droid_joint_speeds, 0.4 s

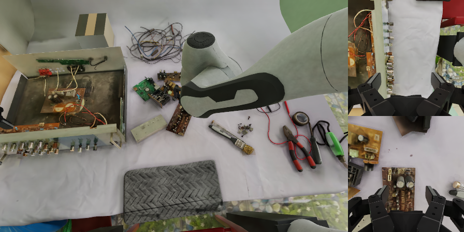R joints 19 28 13 -116 -10 143 21, 510 -84 71, 0 0 -100, -46 -89 0, 62. L joints 1 -40 0 -154 1 112 44, 321 410 299, -4 2 -100, -100 -2 4, 85. Camera 155 14 723, 43 -4 -90, -9 -100 0

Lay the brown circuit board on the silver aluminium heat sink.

[0.01, 0.11, -0.02, 0.04, -0.04, 0.08, 0.02, 0.27, 0.00, 0.00, 0.00, 0.00, 0.00, 0.00, 0.00, 0.00]
